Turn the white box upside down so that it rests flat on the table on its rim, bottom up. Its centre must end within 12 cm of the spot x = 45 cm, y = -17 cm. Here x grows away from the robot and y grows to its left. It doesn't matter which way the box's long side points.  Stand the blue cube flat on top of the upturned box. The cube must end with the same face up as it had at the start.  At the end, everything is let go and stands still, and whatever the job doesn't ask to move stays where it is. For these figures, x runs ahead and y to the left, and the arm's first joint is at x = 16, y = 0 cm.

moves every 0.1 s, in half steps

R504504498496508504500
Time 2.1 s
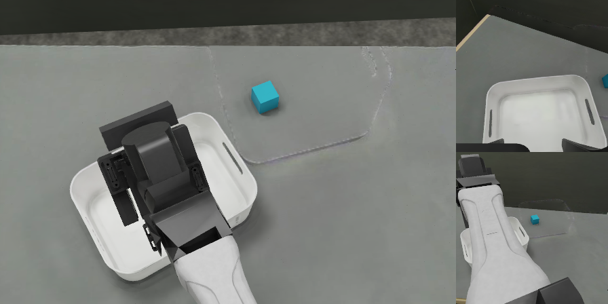C563 R474711340470569566591500542074

R506508498492516506500
R510516496485528511500
R514524493479538515500
R522532491473550517500
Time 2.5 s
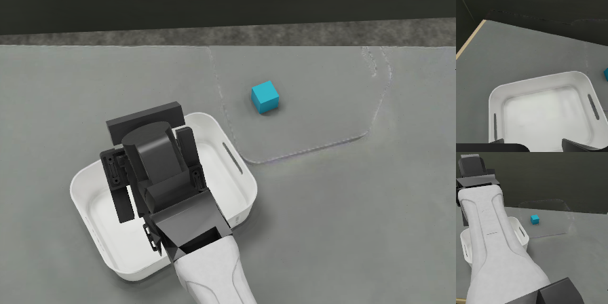C563 R474711340471569566594508533074

R529542487467558516500
R533550486463564516500
R533556484459566516500
R535556482459566516500
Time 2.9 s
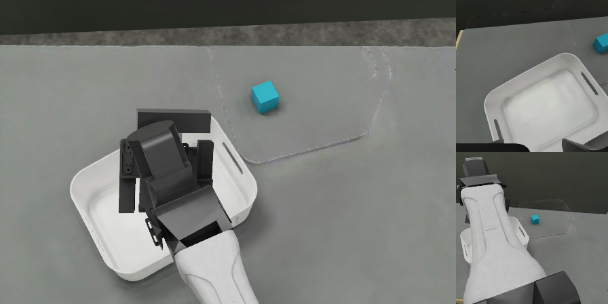C563 R475713340480574564598519509074

R535554480459566516500
R533554480461566516500
R531554477459566518500
R529554477459568516500
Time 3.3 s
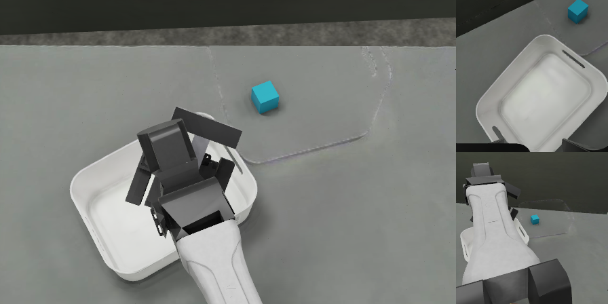C563 R479718339490582556592530473074

R527554475459568516500
R525552475459566516500
R525550475461566516500
R525548475463562514500
